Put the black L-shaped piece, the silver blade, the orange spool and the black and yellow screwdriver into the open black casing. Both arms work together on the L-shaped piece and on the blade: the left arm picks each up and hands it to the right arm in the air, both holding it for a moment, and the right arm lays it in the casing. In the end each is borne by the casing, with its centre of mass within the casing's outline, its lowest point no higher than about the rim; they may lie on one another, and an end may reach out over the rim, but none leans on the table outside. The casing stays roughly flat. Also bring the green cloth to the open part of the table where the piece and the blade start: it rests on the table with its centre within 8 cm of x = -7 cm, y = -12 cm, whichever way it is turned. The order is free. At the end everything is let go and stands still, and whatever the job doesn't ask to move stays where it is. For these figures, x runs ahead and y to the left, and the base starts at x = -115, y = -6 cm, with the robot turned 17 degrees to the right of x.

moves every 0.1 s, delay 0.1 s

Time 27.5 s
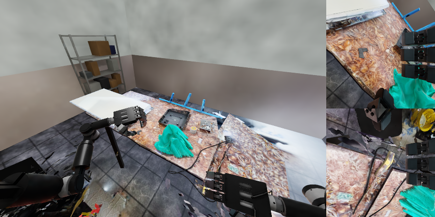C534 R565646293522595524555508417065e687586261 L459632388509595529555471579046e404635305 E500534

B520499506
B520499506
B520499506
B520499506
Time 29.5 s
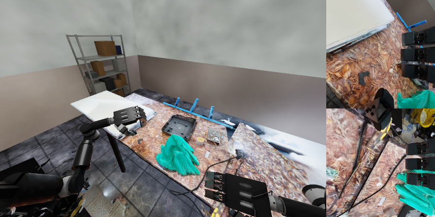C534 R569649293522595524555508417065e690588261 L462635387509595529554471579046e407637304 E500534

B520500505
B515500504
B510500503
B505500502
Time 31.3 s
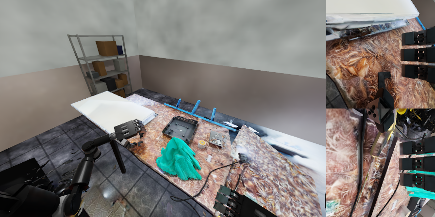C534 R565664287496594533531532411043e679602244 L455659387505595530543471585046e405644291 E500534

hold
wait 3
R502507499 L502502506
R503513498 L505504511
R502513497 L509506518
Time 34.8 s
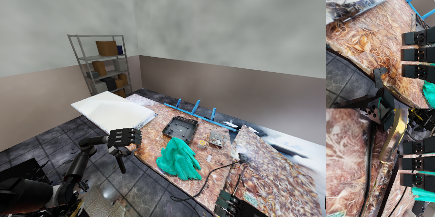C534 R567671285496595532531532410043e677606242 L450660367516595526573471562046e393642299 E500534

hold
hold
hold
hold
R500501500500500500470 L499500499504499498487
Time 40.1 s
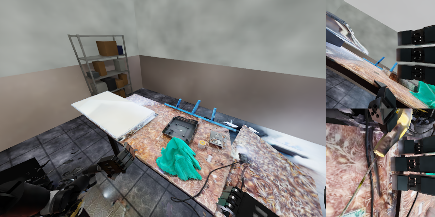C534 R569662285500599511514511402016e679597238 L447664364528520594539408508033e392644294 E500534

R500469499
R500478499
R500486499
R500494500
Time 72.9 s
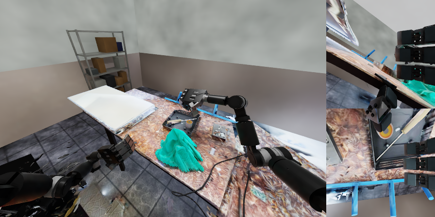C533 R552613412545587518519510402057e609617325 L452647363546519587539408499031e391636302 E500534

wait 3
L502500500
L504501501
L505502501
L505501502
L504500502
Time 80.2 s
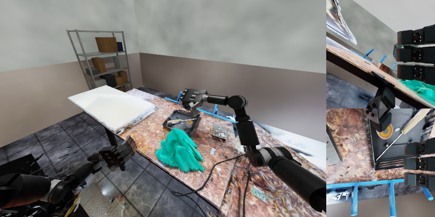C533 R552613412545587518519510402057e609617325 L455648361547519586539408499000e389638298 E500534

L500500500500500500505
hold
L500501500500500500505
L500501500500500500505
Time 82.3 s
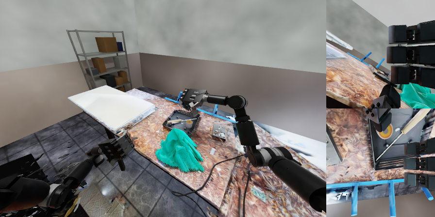C533 R552613412545587518519510402057e609617325 L457635364547519586539408500001e390640295 E500534

L500500500500500500505
L500500500500500500505
L500500500500500500505
L501501500500500500505
R495498499497501502476 L502494500502500500505
R490496497494502505476 L503487500503499500505
R480491493488504510505 L504479501504498500505
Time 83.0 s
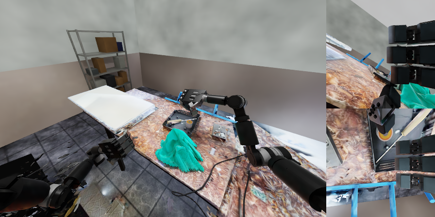C533 R550613411543589513517506402033e607615326 L457633364546517587539408497001e390640295 E500534

R472487491482505515500 L505474501505498499505
R467484490480505517500 L506472502505498499505
R465484489480506518500e469483506 L507473501505499500505
R464484489479506518500e469485504 L508474501506498500505
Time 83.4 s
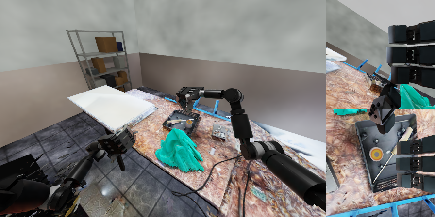C533 R537607407519597483510481402033e598609329 L460622364544511589539408492001e391641294 E500534

R463485488479506518500 L510474501507498499505
R464484488479506518500 L512475500507498499505
R465485489479506518500 L514475499508498499505
R465485489479506518500 L517477498509497499505
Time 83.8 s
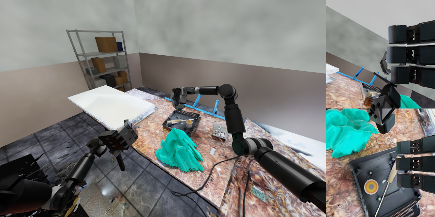C533 R522601402491587451511452413033e589604330 L464611364542501591538409484001e394641294 E500534

R465485488479506518500 L519479498509497500505
R465485488479506518500 L521481498509497500505
R465485489479505518500 L522482497509497499505
R465486489479505517500e478502490 L522483497509497499505
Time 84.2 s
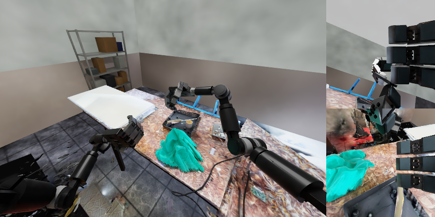C533 R507593397464561429520431430033e582602328 L472602363537488592538412473001e399640294 E500534

R465486488479506517500e477505487 L522482497509497499505
R464487486480506517500 L517486498507498500505
R464490484481506517500 L511491498505499500505
R468496480486504513500 L505496499503500500505
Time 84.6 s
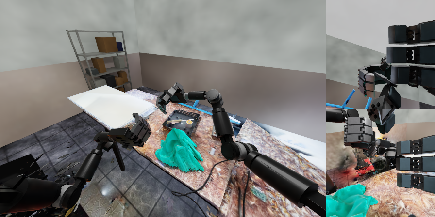C533 R492588391446525420534419452033e574605322 L479596362534478591539415465001e404640295 E500534

R472503476491502508500 L502499500500500500505e506500500
R477508474495501503500 L500500500500500500505e506500499
R480512473 L500500500500500500505
R486511479 L500500500500500500505
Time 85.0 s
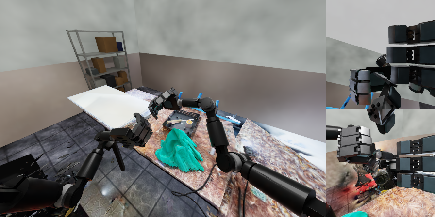C533 R482590381443514419539418458033e568612314 L480596362535478591539415464001e405639295 E500534

R490508485 L500501500500500500505
R495504493 L500501500500500500505
R499501498 L500500500500500500505
L500500500500500500505
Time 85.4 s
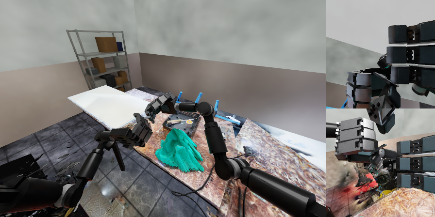C533 R480592377443514419539418458033e566615310 L480596362535478591539415464001e405639295 E500534

L500500500500500500505
L500501500500500500505
L500501500500500500505
R497503497 L500500500500500500505
R494506493 L500500500500500500505
R491508490 L500500500500500500505
R491508489 L500500500500500500505
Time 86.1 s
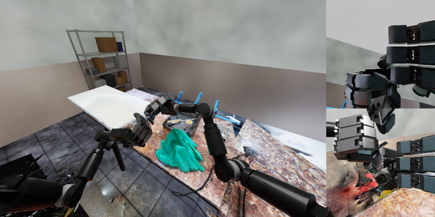C533 R478594375443514419539418458033e565616308 L480596362535478591539415464001e405639295 E500534

R492507490 L500501500500500500505
R493505491 L500500500500500500505
R494504492 L500500500500500500505
R494504493e504507498 L500500500500500500505
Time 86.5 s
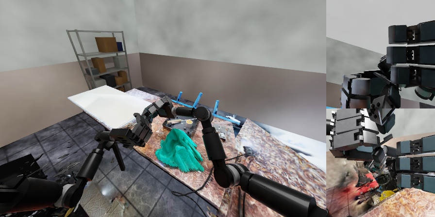C533 R475596371443514419539418458033e564618306 L480596362535478591539415464001e405639295 E500534

R497502496e506505500 L500501500500500500505
L500501500500500500505
L500500500500500500505
L500500500500500500505
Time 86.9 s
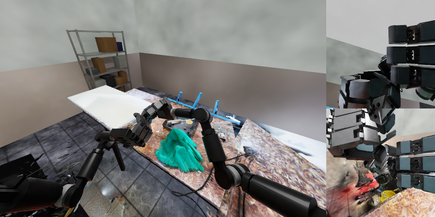C533 R474596370443515419538418458033e565619305 L480596362535478591539415464001e405639295 E500534

L500500500500500500505
R500501500500500501474 L500500500500500500505
R500501500500500501474 L500501500500500500505
R500500500500500500505 L500501500500500500505
L500500500500500500505
R500501500500500500505 L500500500500500500505
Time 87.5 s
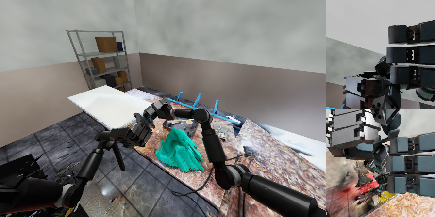C533 R474597370443514419539418458001e565620305 L480596362535477591539415464001e405639295 E500534

R500501500500500500505 L500500500500500500505
R500500500500500500505 L500500500500500500505
R500500500500500500505 L500501500500500500505
R500501500500500500505 L500501500500500500505
R500500500500500500505 L500500500500500500505
R500500500500500500505 L500500500500500500505
R500500500500500500505 L500500500500500500520
R500501500500500500505 L500500500500500500520
R500500500500500500505 L500500500500500500506
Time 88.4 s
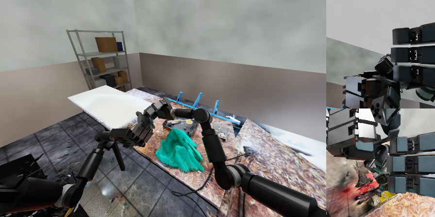C533 R474597370443514419539418458001e565620305 L480596362535478591539415464022e405639295 E500534

R500500500500500500505
R500500500500500500505
R500500500500500500505
R500501500500500500505
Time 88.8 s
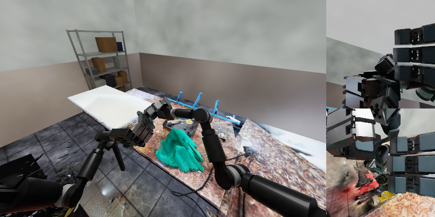C533 R474597370443514419539418458001e565619306 L480596362535478591539415464021e405640294 E500534

R500501500500500500505
R500500500500500500505
R500500500500500500505
R500500500500500500505
R500500500500500500505
R503498505500500500505 L498504493
R507496511500500500505 L496508487
R512493517501500500505 L493512480498499500500
R514493520501500499505 L490514475497498501500
R517497521506498497505 L490513484489495503500
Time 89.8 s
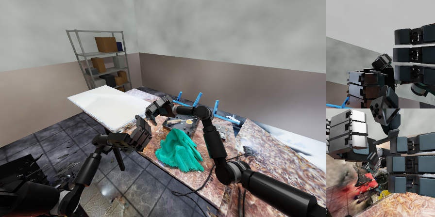C533 R478594376443516419538418457001e567617310 L478600354534479592540415466021e404643287 E500534

R520503520512497494505 L490510496482492504500
R521507518515496493505 L489506505478489505500
R520510514516496492505 L489505509476489506500
R520512513516496491505 L489504511476488506500
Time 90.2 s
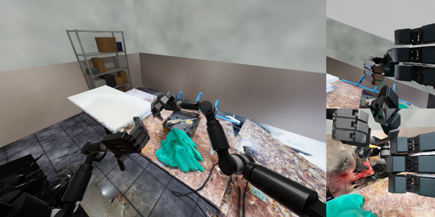C533 R486597383451538422533425443001e573614316 L473603355522512597549413500021e402647276 E500534

R520512514517495491505 L490504511476488507500
R520511514517495492505 L490504511476488507500
R520511513517496492505 L489504511476488507500
R520512513517496491505 L489504512477488507500
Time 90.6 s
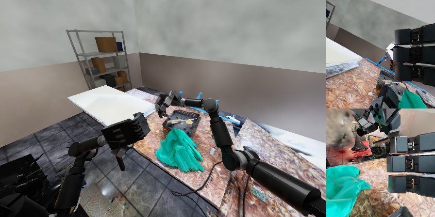C533 R495603389463563432528438427001e578614320 L470606358504551586553426541021e402647276 E500534

R520512513517495491505 L489502513478487507500e506493526
R520511513516495492505 L489502513477487507500e511489534
R520511513516496492505 L488503514477488507500
R519512513517496491505 L490503515477488507500
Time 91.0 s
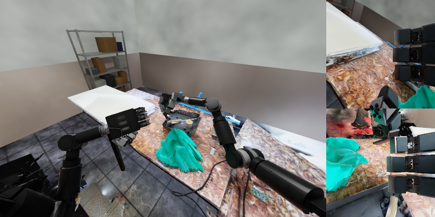C533 R503608394477583449527455415001e583614322 L466607363485578561549452573021e405643287 E500534

R519512513517495491505 L491504515477487506500
R520512513517495491505 L494506517478484504500
R520512512517495492505 L497507519479483502500
R520512512516495492505 L502510523481481499500
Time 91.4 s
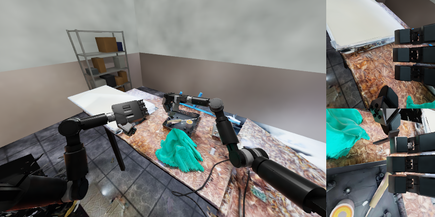C533 R511612400492596472529476407001e587615323 L463610370470592527532483593021e414635300 E500534

R519512512516496491505 L505513525482479496500
R519513512517496491505 L509516526485477494500
R519513512517495491505 L512517528488476493500
R519512512516495492505 L514518529489475492500
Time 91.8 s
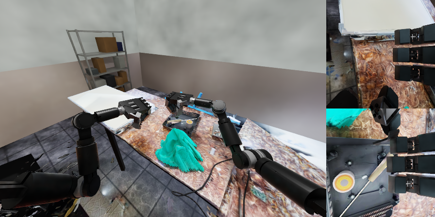C533 R520618406507600497533495406001e592617322 L466616381476597496499504600021e428629299 E500534

R518512511515496493505 L515518528489475492500
R513510507510497495505 L514519527489476492500
R508506504506498496505 L514520527490477493500e530481491
R504503502503499498505 L510524519494484496500e515492492
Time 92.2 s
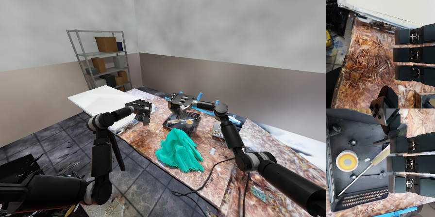C533 R525622409515598514537507408001e594619321 L472625392495596473467523591021e442624293 E500534

R501501501501500500505 L504527511497491499500
R500500500500500500505e494500498 L502523504498496499500
R500500500500500500505e494500499 L501518500
R500501499500500500505 L500509500
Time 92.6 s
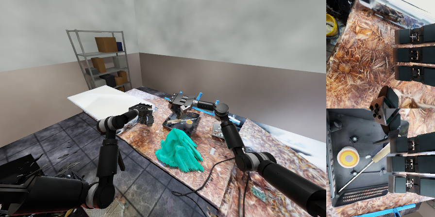C533 R526622410515598515538508408001e594619321 L474633395498596471460526588021e445623290 E500534

R500501499500500500505 L500503500
R500500500500500500505
R500500500500500500505
R503505501500499502505 L499507498
R505510501499498504505 L498513495
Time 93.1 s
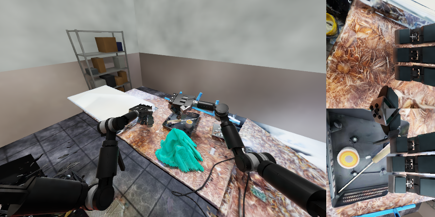C533 R526622410514598517538510408001e594620320 L474634395498596471460525588021e444625288 E500534

R509519501498498507505 L497520492
R513526501498497509505 L496524491
R510528500498498507505 L497520494
R505526499499499505505 L499515497e502504490
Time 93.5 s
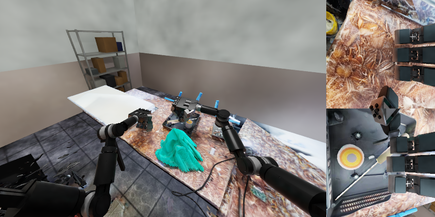C533 R530632411505599514540511409001e596622318 L472643392498595470460526588021e442628284 E500534

R501522499500499503505 L500511499e504501492
R500518499499499501505 L501509499
R500514499499500500505 L500506499
R500511500500500500505 L499502500
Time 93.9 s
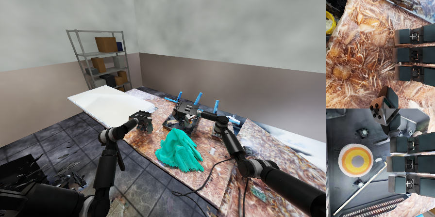C533 R531640410503599514541512410001e597624317 L473646392498596471460526588021e441630282 E500534

R499505500500500500505
R499501499500500500505
R500500499500500500505
R500501500500500500505
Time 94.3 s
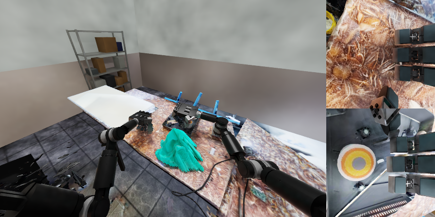C533 R531641410502599514541512410001e596625316 L473646392498596471460526588021e441630282 E500534

R500500500500500500505
R500500500500500500505
R500501500500500500518 L500502500
R500502500500500500518 L500505500
R500502500500500500505 L500506500
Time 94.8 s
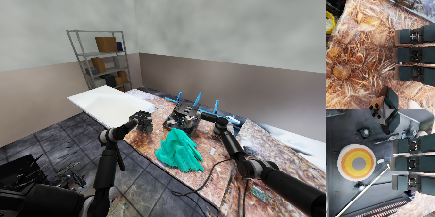C533 R531641410502599514541512410020e596625316 L473647392498596471460526588021e441630282 E500534

R500502500 L500505500
L499502498500504500500
L497501495500508500500
R500495500 L495501493500514500500
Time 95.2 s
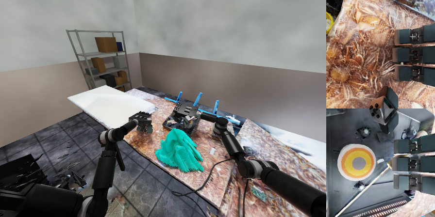C533 R531641410503599514541512410018e596624316 L472648391497596471465526590021e436632284 E500534

R500489500 L493500491500518500500
R500485500 L492500490500519500500e463510520
R500481500 L492499491500519500500e467506520
R501477500 L491499491499519499500
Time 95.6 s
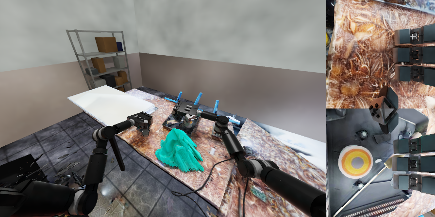C533 R530636410502599513541511409018e597624317 L470648387488596474491525596021e421637291 E500534

R503473499 L490499492499519500500
R505463498 L490499493500519500500
R505455497 L489499494500519500500
R505456497 L489499495499519499500
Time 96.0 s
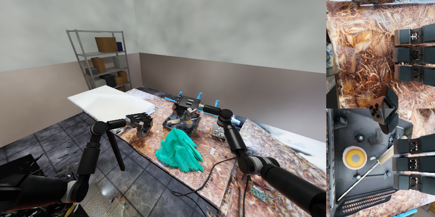C533 R532621409502599513541511409018e598621320 L465648384481596478518526595021e408636300 E500534

R505460497 L488499495499519500500
R504473498 L488499495500519500500
R503483500 L489499496500519499500
R501492500 L491499497499514500500
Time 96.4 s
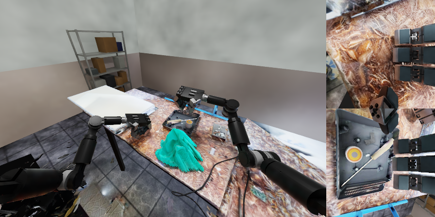C533 R533607408502599515541513410018e599617324 L460648382476596484544525586021e401631308 E500534

L494499498499509500500
L497500499500504500500
hold
hold
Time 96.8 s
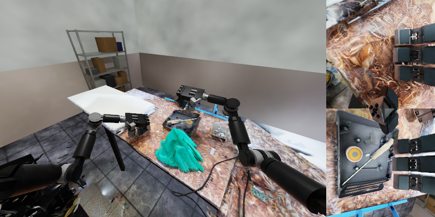C533 R533607408502599514541512409018e599616324 L459648382474596485550526583021e399627313 E500534

hold
L504500503500504500500
L507500506500508500500
L511500508500511500500
L513500509500513500500
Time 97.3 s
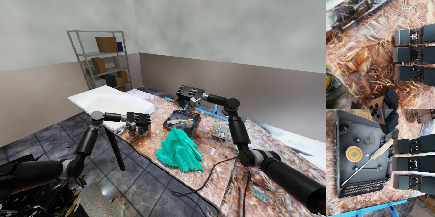C533 R533607408502599514541512409018e599616324 L461648384473595489558526577020e401622318 E500534

L514499509500514500500
L515498508499514500500
L513498506499511499500
L510498504499508499500
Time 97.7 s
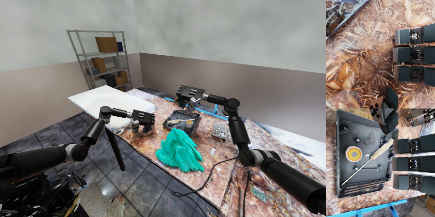C533 R533607408502599514541512409018e599616324 L466648388471596494571526565021e405609327 E500534

L505491502500504500500
L502484501
L502484502502495499500
L502485502503490499500
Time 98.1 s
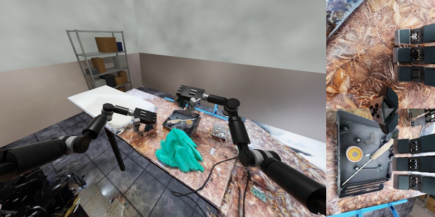C533 R533607408502599514541512409018e599616324 L468642389471596495572525564021e406607327 E500534

L504493503506481498500
L505498505508473496500
L505502504509471496500
L506501504509471496500
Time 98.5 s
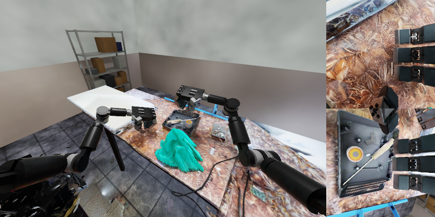C533 R533607408502599514541512409018e599616324 L470640390477597495546515587021e407624314 E500534

L506500505509470496500
L506500505509470496500
L506500505509470497500
L506500504508470497500
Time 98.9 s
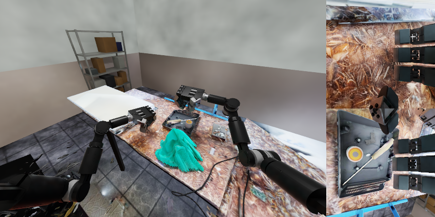C533 R533607408502599514541512409018e599616324 L473638393485599500505500600021e417636293 E500534

L506499504508471496500
L506499504508473496500e558488444
L504500502505481498500
L503499500503488498500
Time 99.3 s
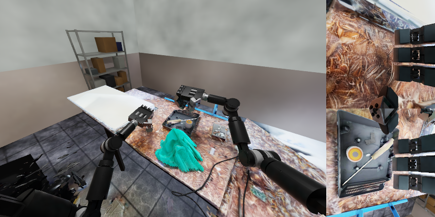C533 R533607408502599514541512409018e599616324 L475637395489599506468491594021e436636274 E500534

L501500500502494499500
hold
hold
hold
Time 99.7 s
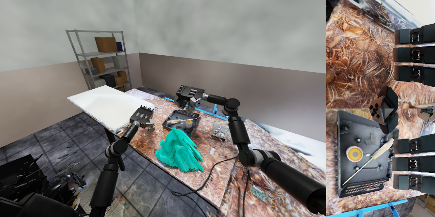C533 R533607408502599514541512409018e599616324 L475637395490599507463489592021e441634269 E500534

hold
L496503500500502500526
L491506499500503500526
L488513499500504500509
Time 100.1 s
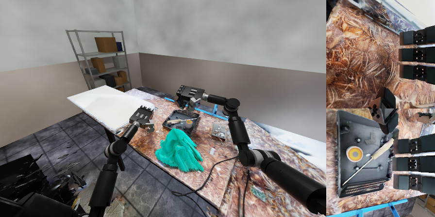C533 R533607408502599514541512409018e599616324 L473638395489599507465489593048e437636270 E500534

L487519499500504500500
L492518499
L498513499
L500506500
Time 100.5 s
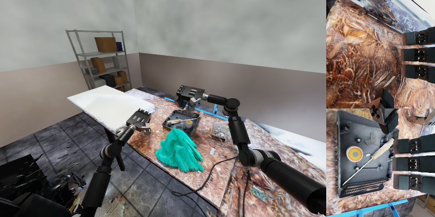C533 R533607408502599514541512409018e599616324 L470644394490599508468489594047e428641271 E500534

hold
hold
hold
L500500500500500500492
L500500500500500500492
